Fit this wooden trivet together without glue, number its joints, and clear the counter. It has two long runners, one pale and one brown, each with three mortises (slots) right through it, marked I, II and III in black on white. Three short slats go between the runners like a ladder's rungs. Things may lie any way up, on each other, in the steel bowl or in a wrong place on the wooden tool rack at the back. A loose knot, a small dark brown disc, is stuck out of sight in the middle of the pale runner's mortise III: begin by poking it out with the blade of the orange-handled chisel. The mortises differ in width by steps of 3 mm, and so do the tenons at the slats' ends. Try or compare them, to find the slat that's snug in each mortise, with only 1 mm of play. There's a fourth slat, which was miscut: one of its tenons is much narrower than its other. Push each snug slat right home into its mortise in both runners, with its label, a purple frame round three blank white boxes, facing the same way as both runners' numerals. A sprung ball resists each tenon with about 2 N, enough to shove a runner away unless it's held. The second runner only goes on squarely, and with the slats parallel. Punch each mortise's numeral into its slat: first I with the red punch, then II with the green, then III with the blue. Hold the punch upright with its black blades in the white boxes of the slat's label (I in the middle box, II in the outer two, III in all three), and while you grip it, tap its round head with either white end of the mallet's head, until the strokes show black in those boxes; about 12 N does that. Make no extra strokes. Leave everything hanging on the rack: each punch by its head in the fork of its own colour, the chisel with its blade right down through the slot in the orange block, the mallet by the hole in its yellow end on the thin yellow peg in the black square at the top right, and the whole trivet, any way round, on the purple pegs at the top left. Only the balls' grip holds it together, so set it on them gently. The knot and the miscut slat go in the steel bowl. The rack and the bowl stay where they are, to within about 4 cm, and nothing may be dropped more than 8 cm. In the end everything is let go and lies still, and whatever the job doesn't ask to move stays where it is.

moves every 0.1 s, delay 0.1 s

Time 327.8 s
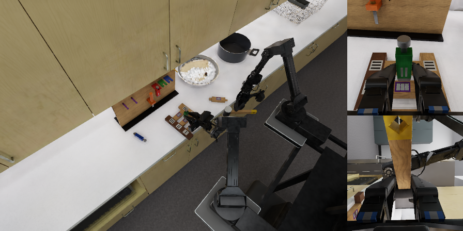C558 R585736401455502411498400498022 L521766414430524567569501572024

R471507511 L500510496
R469505511502501500490 L500510496
R464505513502502500490 L500510496
R461504513 L500508497
R459502511501502500490 L500503499
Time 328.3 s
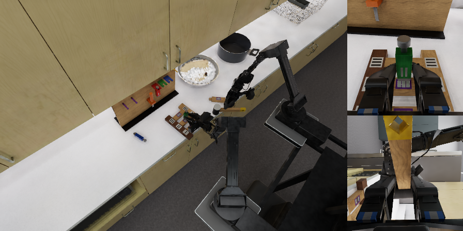C558 R570740407453506412495400495022 L520768413429525566569501573024

R457500511
R457498509501502501490
R457496508501502502490
R456493506500502502490
R456492505500502503490
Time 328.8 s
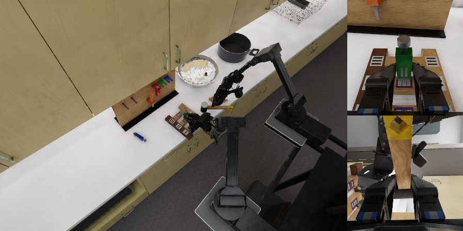C558 R553740411450506413494400496022 L520768413429525566569501573024

R470494503
R474492501500500503490
R475491502
R474490501499501502490
R477491500
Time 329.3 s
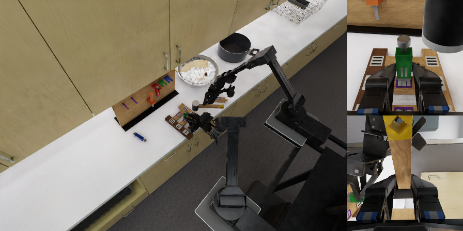C558 R543739412449505414495400497022 L520768413429525566569501573024

R480491500
R483491500500500503490
R485491500500500503490
R486492500
R486492499
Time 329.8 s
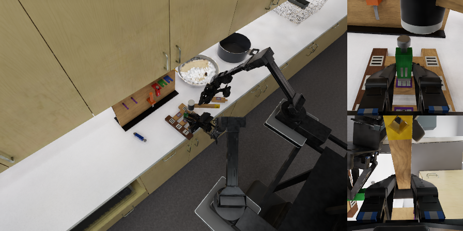C558 R537737412449503414496400499022 L521768413429525566569501573024

R486491499
R488492499500501503490
R491493499
R493494501
R494494501
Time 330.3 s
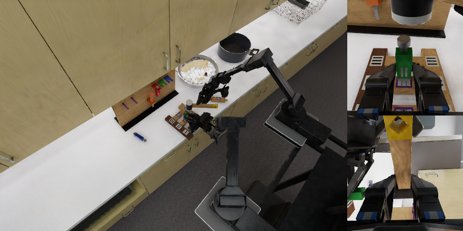C558 R535737411449502414497400500022 L521768413429525566569501573024

R494494501
R494493501
R495495500
R497496500
R498497500
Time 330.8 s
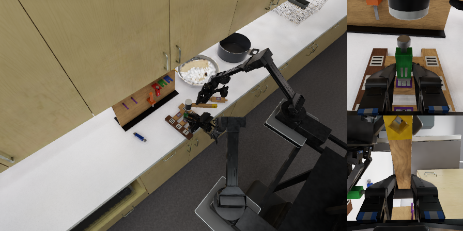C558 R534736411448502414498400499022 L521768413429525566569501573024

R499497501
R499497500
R499498500
R499498500
R499498500
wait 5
L500501500
L499503499
L500503500
L500504500
L500504501500501500490
L500503501
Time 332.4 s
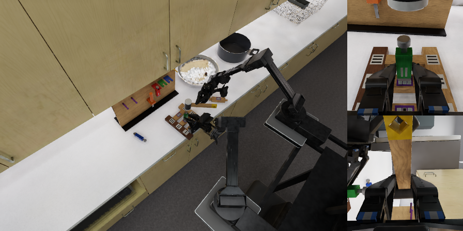C558 R534736411448502414499400499022 L521769412430525566569502572024

hold
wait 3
R500504500 L499501500
R499508501
R499512501 L500502500
R500516500
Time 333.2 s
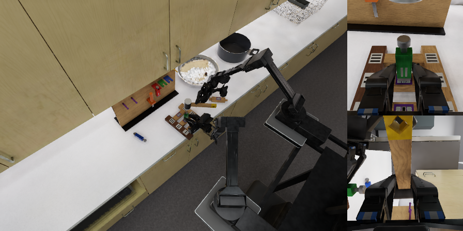C558 R533736412448502414500400498022 L521770413430525567570502572024

R501517499 L500502500
R501516499
R501513499
R501513499 L500502500
R501514499
